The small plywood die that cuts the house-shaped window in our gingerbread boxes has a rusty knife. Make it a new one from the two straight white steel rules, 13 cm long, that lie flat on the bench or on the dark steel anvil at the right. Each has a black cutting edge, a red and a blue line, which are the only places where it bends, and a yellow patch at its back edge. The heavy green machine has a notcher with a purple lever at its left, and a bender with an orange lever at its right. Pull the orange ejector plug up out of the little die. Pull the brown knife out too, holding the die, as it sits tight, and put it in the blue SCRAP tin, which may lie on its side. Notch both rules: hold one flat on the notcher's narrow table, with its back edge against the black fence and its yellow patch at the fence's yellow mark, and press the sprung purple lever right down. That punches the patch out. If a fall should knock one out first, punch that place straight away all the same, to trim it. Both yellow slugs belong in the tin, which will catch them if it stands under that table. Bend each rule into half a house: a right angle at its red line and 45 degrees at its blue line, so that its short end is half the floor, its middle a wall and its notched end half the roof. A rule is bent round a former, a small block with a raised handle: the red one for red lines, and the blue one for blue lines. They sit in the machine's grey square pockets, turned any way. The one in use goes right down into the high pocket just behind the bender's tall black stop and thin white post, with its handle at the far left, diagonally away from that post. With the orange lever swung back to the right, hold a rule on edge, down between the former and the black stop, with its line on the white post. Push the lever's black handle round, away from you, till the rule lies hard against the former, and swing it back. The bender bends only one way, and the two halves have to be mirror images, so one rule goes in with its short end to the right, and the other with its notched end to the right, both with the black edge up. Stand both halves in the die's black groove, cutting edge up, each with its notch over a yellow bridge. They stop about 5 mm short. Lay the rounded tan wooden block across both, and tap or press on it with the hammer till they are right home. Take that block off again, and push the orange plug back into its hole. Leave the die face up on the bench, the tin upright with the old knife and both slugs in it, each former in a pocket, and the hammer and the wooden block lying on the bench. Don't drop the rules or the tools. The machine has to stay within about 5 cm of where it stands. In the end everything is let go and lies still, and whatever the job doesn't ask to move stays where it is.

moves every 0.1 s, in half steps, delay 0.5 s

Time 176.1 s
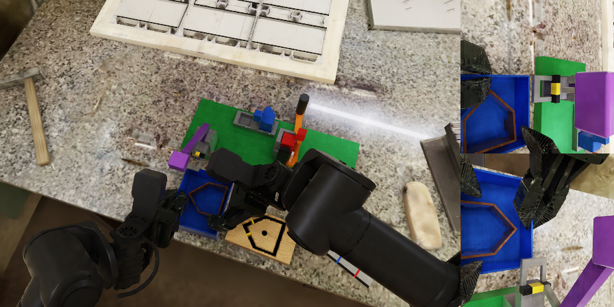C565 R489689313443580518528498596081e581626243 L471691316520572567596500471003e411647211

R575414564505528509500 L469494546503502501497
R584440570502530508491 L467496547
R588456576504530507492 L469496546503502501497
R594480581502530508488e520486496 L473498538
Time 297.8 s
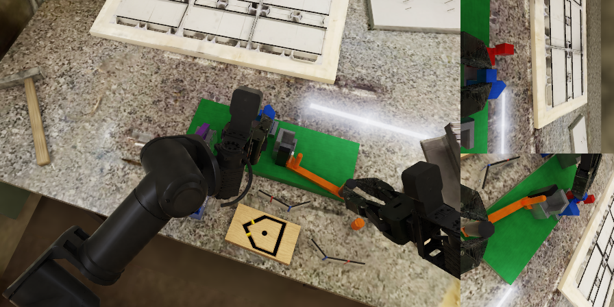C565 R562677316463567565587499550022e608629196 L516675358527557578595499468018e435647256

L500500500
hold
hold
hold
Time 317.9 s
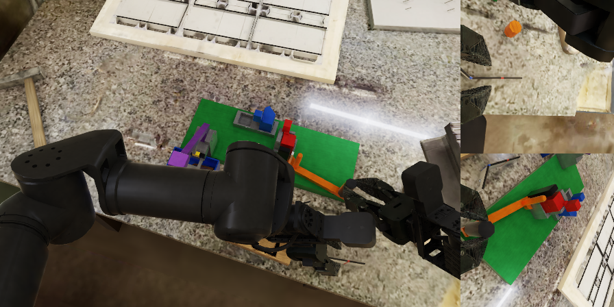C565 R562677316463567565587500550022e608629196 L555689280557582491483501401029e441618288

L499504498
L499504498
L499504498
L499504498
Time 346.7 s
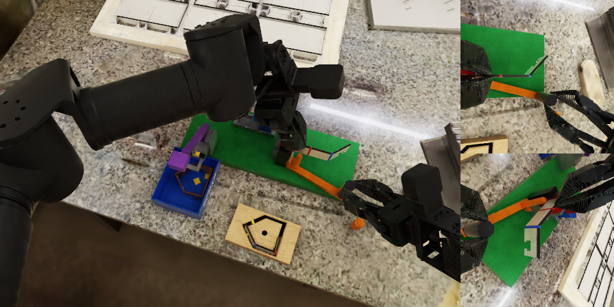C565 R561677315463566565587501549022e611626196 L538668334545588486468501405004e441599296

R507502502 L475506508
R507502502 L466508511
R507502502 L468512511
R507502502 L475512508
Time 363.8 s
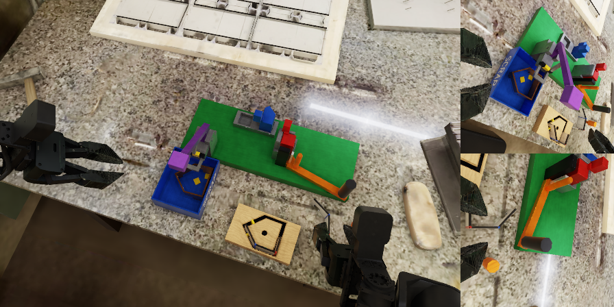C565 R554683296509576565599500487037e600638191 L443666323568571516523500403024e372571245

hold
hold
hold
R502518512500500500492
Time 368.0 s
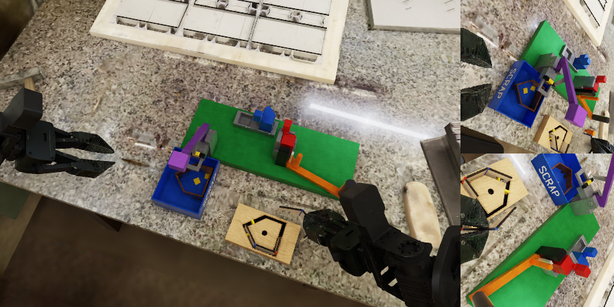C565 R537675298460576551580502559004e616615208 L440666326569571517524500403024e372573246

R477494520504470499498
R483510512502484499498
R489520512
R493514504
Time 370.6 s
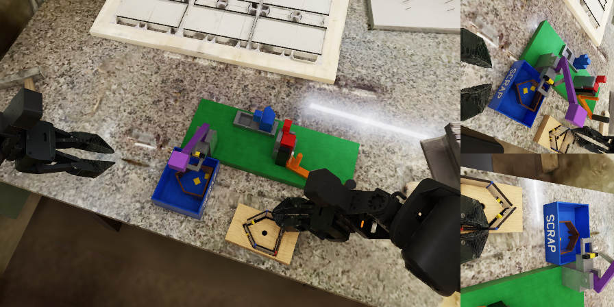C565 R523685302439575524536500593004e612612224 L440666326569571517524500403024e372573246

R501512497
R501510497
R501508497
R499508498
R502510499
R500508500
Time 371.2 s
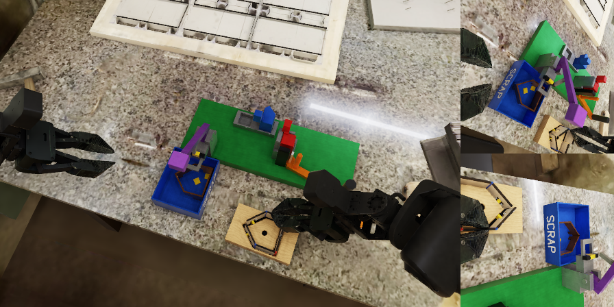C565 R522685302438575524536500593004e612612223 L440666326569571517524500403024e372573246

R500504500
hold
hold
hold
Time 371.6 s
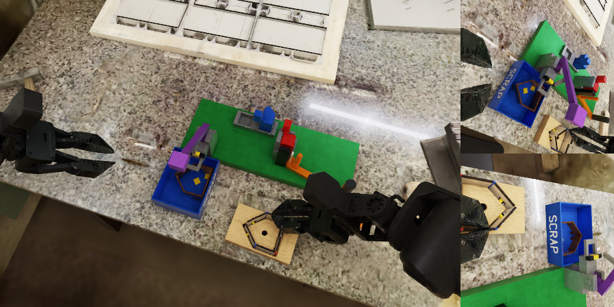C565 R523687302439575524536500593004e612613223 L440666326569571517524500403024e372573246

R499506498 L487504511500490500500
R499510498 L473508521498480501500
R499510498 L447516536497466503512
R502506499 L428522551497454503512
R502504499499502498520 L415524557497448503518
R502504499499502498520 L414526558497446503513
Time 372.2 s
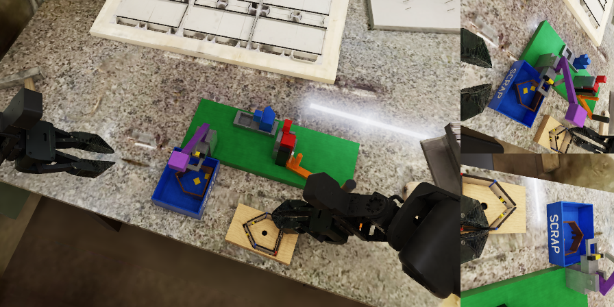C565 R523687302439575524537500593004e611613223 L440666326569570518525500403024e372573246

R501504497500502500516 L412526558495446504517
R501502497500500500507 L414526558495446504512
R503480497 L419524560497446503517
R504458501 L420524558496446501512
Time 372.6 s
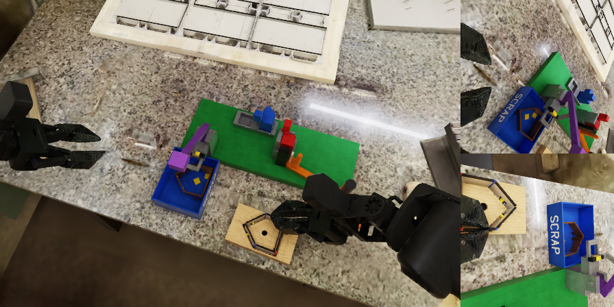C565 R522688302438575524536500593005e611614223 L431669335562571534549499413034e372572245

R520450504499506498507 L420524558496446501515
R536456501499514498507 L419522562499446503511
R573460493499528496528 L422518563499448503507
R603458486496540495525 L421520561498446501500
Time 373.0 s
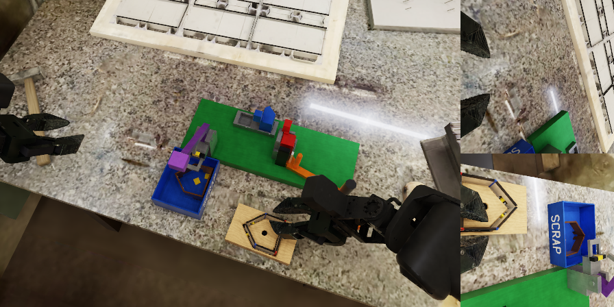C565 R522688301439575524537500593022e611613223 L414673348543573553579498439052e372574246

R627468484494548494521e549442429 L422518563498446501500
R634474486494548494510e544436429 L423520561498446501500
R644492495493550492519 L427516560498450501500
R642502504493554492516 L431516554498454501500
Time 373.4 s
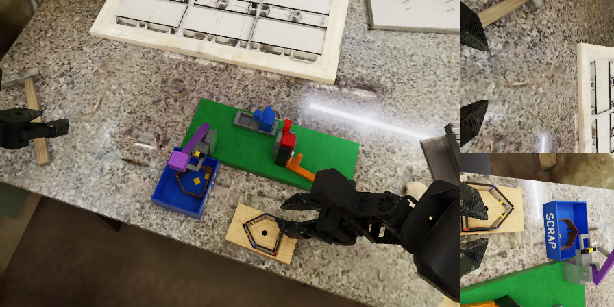C565 R527680301441576527543501590030e615609220 L397678359519575564596498474068e373580249

R638522505491552492525 L447510545500464500500
R637532508492550494518 L462506533500472500500e530544528
R635536509492550494521e508476479 L480502515500486500500e517528513
R635536509492550494513e507476489 L492502502
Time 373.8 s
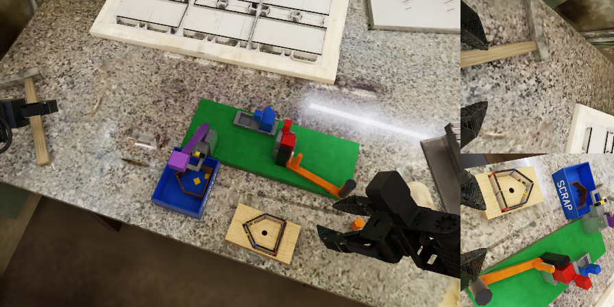C565 R550674298454579541570503571054e623600208 L382683371493576565599500512069e377591256

R632530512492548494508 L492504496
R626526514494546494500 L495502497
R596522511494536496500 L497502497
R569520505495526497500 L497502497
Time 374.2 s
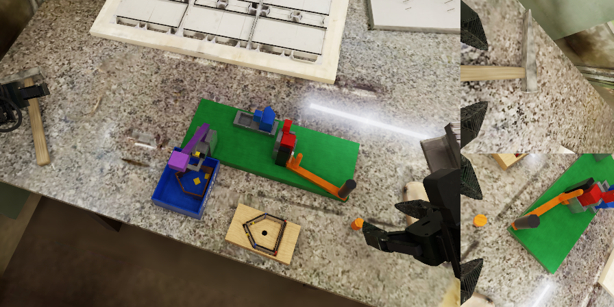C565 R576678300475583550591503541079e625596199 L373685379478576561594500534069e383600263

R535510503498512501500 L497502497
R513502500
hold
hold
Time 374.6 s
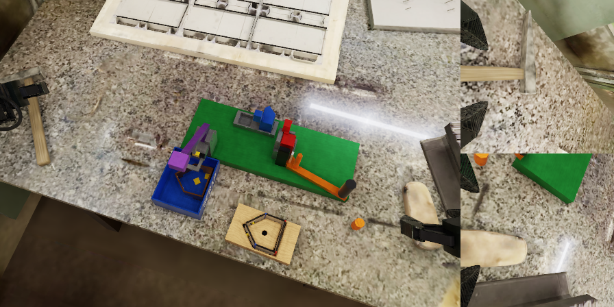C565 R604685302496586551600500507090e626594198 L372685379478576561594500535069e383601263

hold
hold
hold
hold
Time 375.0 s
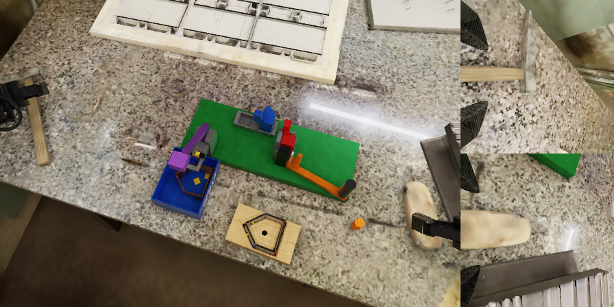C565 R607686303499587550600501502090e626594199 L372685379478576561594500535069e384602263

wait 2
R499528509499500498488 L494524513500498500475
R498554520499498498488 L488546527499498498475
R492564513498496501490 L495556523497498499480
R491556505498498501495 L496546514500498500492
R496540501 L500534506
R495530497 L500528500
R497516499 L500514500
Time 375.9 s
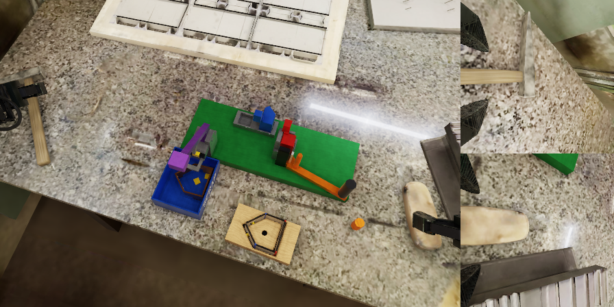C565 R609688305500586551600499502086e625596200 L370688381477576561594500535059e385603264

R497508499 L502508499
R498504501500500500460 L503504501498500501460
R498502501500500500460 L503502501498500501460
R497502499500498500460 L503502501500500500464
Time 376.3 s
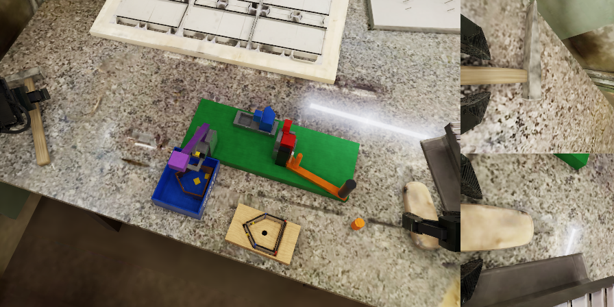C565 R608697306499587550600499503078e624600203 L369696383477576560593500536045e391608268

R497504499500498500460 L503502501500500500475
R499502498500500500460 L503502501500502500475
R499502498500500500460 L502502499500502500475
hold
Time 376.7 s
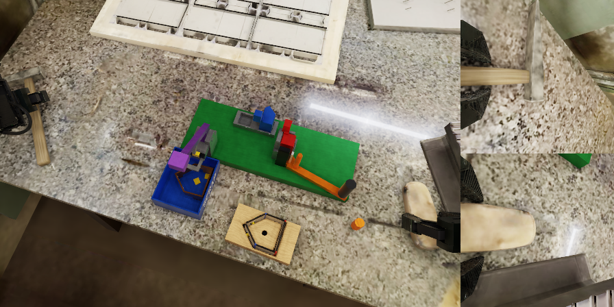C565 R608699306499587550600499502068e624601204 L369697383477577560593500536031e392609269

hold
hold
hold
hold
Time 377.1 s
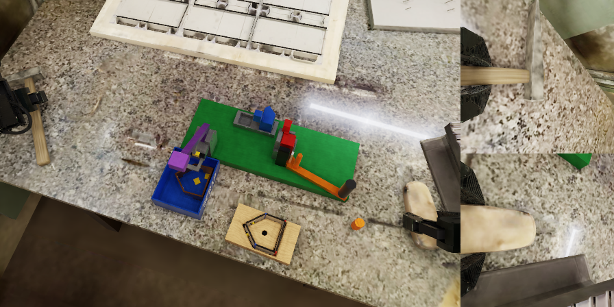C565 R608699306499587550600499503063e624601204 L369697383477577560593500536025e392609269

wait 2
R497478499 L501470502
R497452499 L501438502
R490438501502496499490 L499412503
R482434502504494499490 L497400505506498500490
R448446481503482501490 L508424493504508501490
R423450470503474501490 L517448482504520501490
R402452458502468499490 L534464455503534501490
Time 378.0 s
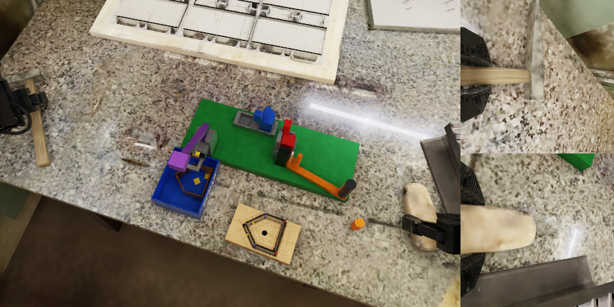C565 R607697304499587549600500503063e624600203 L371696382478578558594501535025e390607268

R393450455504464499490 L545466433503542501490
R390448454504464499490e506470492 L556472412501550502490
R392450451502464499490e504470501 L561476404501554502490
R388452461502462499490 L561476402501554504490
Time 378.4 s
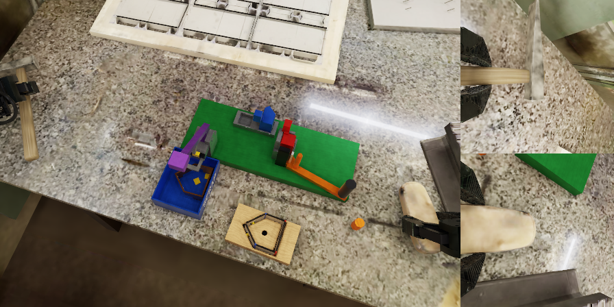C565 R599688301494587549599500512063e625595200 L373682379481578560595500531025e383599263

R383456469504462499490 L561476402501554504490
R371476485504460501490 L563476404501554502490e506406473
R368488501503458501490 L564474406503554501490e510416478
R368506522503460501490e468518614 L564476406503554501490
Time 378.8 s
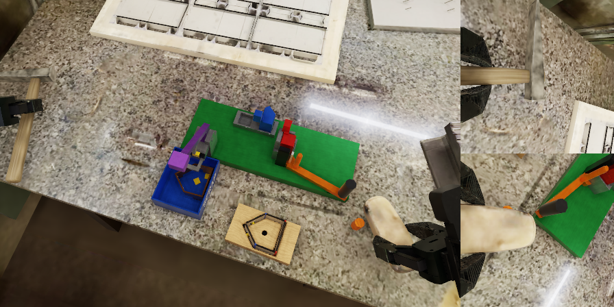C565 R577680290482587546593500536063e626591198 L384677365502577564600499499025e374584252

R369516538503462501490e455514626 L566476405500554500490
R378520544502462499490 L565474409503554501490
R381518547502464499490 L564472414504552501490
R402516536502472499490 L563474416502550499490
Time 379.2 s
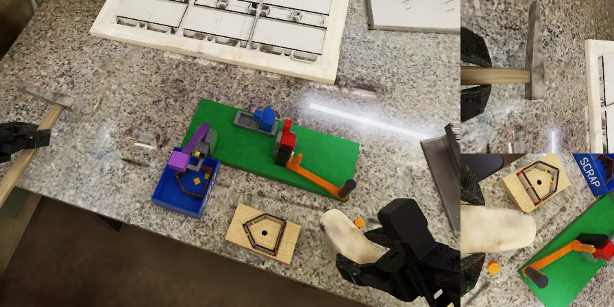C565 R554675284471587540580500560063e625591205 L398674344526577558592499460025e373565244

R423512527502478499490 L560476419502548499490
R461506517502490499490e474490538 L547480443502536499490
R486498509e490486516 L535484459502524499490
R502494508 L518486486504512499490
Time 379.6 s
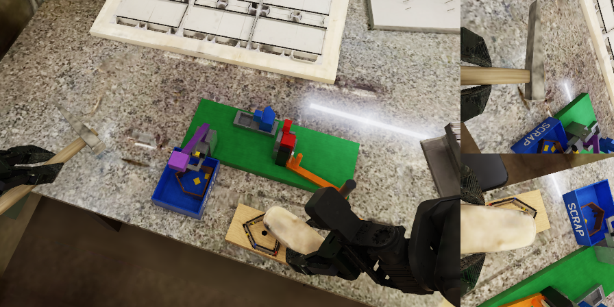C565 R529679290461587531562500579063e617595227 L412670324546577543569500427025e375554240

R501494508 L509490501
R500494506 L501492510
R500494506 L501492510
R499494504 L501492510
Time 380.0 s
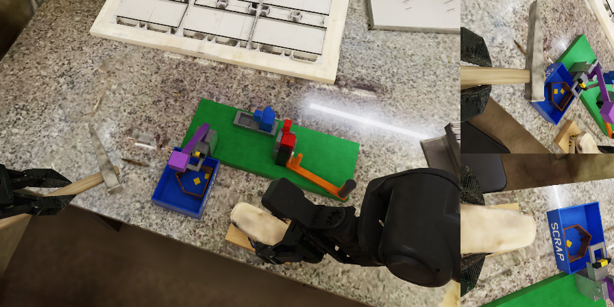C565 R517682293458587526552500586063e608597239 L423667307558577526542499409025e376550238

R499494504 L501492510
R499494504 L502492512
R499494504 L502492512
R500494506 L503492510
R499496504 L503492510
R499498504 L503492510
R499498504 L503492510
R499498503 L503494510
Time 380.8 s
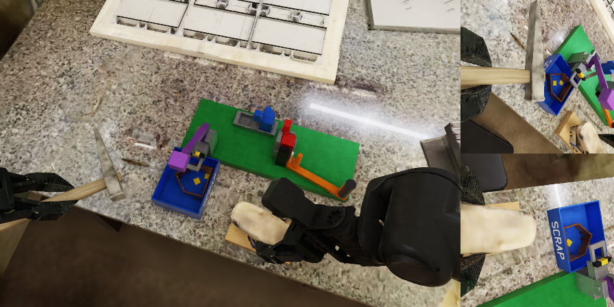C565 R517682294458587526552499586063e608596239 L424667306558577525541499409025e377549238

R499498503 L503494510
R499498503 L502494506
R499498503 L504496505
R499498503 L502496506
R499498503 L502496506
L502496506
L502496506
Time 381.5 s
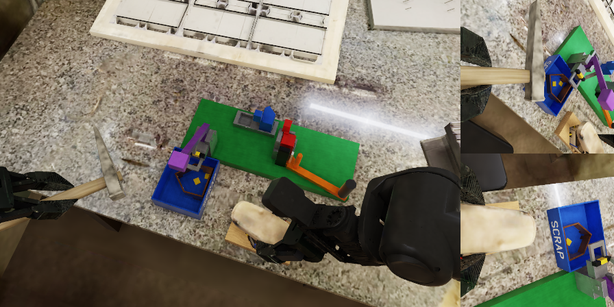C565 R517681294458587527552499585063e608596239 L424667306559577526541500409025e377549238

L502496506
L503496503
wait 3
R503504501498498501490
R503506501
R502510499
R501512497497500499490
R501514496
R503514495496498499490
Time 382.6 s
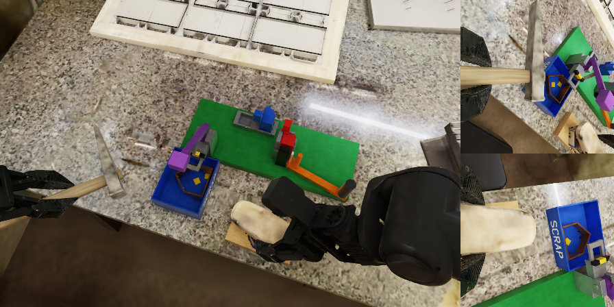C565 R517681294457587526552499586063e608596239 L424666307559577526541500409025e377549238

R502514493
R503510497
R501510496
R501512496
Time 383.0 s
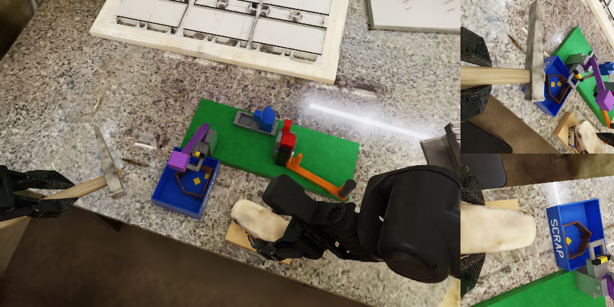C565 R517682295457587526552500586063e608596239 L424666307559577526541500409025e377549238

R501514496
R501512496
R501508496
R501504496
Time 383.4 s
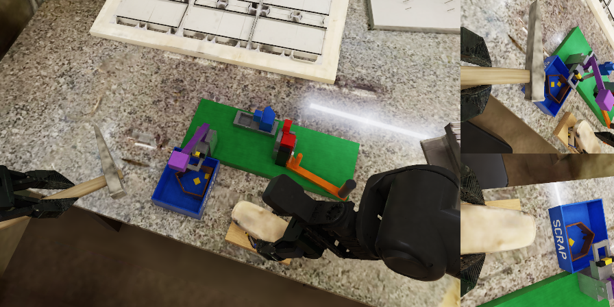C565 R517684295457587525551501586063e608597239 L424666307559577526541500409025e377549238

R501504496
R501504496
R501504496
hold
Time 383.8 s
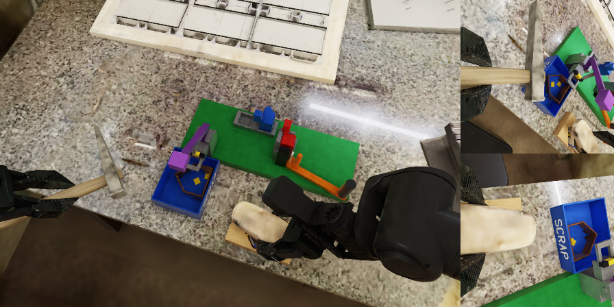C565 R517685295457587525551501586063e607598239 L424666307559577526541500409025e377549238

hold
hold
R501500497499500498520 L524500482500504500490
R501500497499500498520 L548500461500508500490
R500500500500500500518 L583502431497516499490
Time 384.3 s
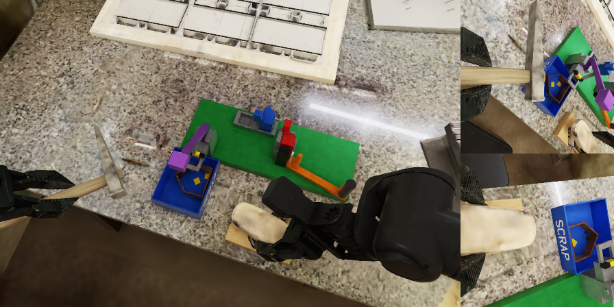C565 R517686295457587524551501586063e607598239 L424666307559577526541500409025e377549237

R501500502500500500509 L597504418497518499490
R500466500 L613504415499520498490
R501434497 L616504418499520498490
R495394491504494501460 L626506440497522499490
R492378475504488501460 L632510461497524497490
